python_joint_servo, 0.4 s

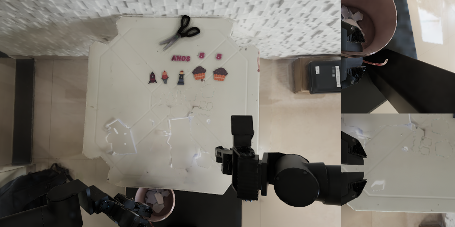R joints -105 -58 125 -147 -151 -3 -71, 262 -142 91, 16 0 -99, 3 -100 1, 12. L joints -13 79 -76 -139 1 18 -44, 3 127 -34, -44 -52 -73, -88 43 22, 10. Camera 315 -4 895, 7 6 -100, 2 -100 -5
right.servo_j([-1.832, -1.010, 2.186, -2.573, -2.634, -0.058, -1.245])
right.gripper.move(0.012)
left.servo_j([-0.228, 1.384, -1.335, -2.430, 0.015, 0.317, -0.777])
left.gripper.move(0.010)

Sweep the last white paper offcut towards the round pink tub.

right.servo_j([-1.893, -1.058, 2.236, -2.569, -2.629, -0.015, -1.212])
left.gripper.move(0.000)
